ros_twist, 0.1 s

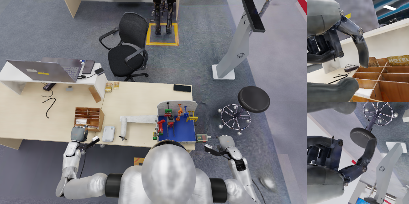R 302 -377 163, 12 -10 -99, 99 10 11, 44, tips 48 116 111, 43 171 116, 15 109 55, -1 115 59, -24 114 57. L 365 554 159, 64 9 -76, -77 7 -64, 22, tips 40 -122 88, 43 -141 127, 17 -105 64, 1 -110 63, -23 -110 63. Camera -19 39 1316, 47 3 -88, 4 -100 -1

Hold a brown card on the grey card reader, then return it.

right_twist: {linear: {x: 0.000, y: 0.000, z: 0.000}, angular: {x: 0.00, y: 0.00, z: 0.00}}
right_gripper: {position: 0.047}
right_thumb: {thumb_x: 0.000, thumb_y: 0.000, thumb_z: 0.000}
right_index: {index_x: 0.000, index_y: 0.000, index_z: 0.000}
right_middle: {middle_x: 0.000, middle_y: 0.000, middle_z: 0.000}
right_ring: {ring_x: 0.000, ring_y: 0.000, ring_z: 0.000}
right_little: {little_x: 0.000, little_y: 0.000, little_z: 0.000}
left_twist: {linear: {x: 0.004, y: 0.001, z: 0.004}, angular: {x: 0.00, y: 0.00, z: 0.00}}
left_gripper: {position: 0.027}
left_thumb: {thumb_x: 0.000, thumb_y: 0.000, thumb_z: 0.000}
left_index: {index_x: 0.000, index_y: 0.000, index_z: 0.000}
left_middle: {middle_x: 0.000, middle_y: 0.000, middle_z: 0.000}
left_ring: {ring_x: 0.000, ring_y: 0.000, ring_z: 0.000}
left_little: {little_x: 0.000, little_y: 0.000, little_z: 0.000}
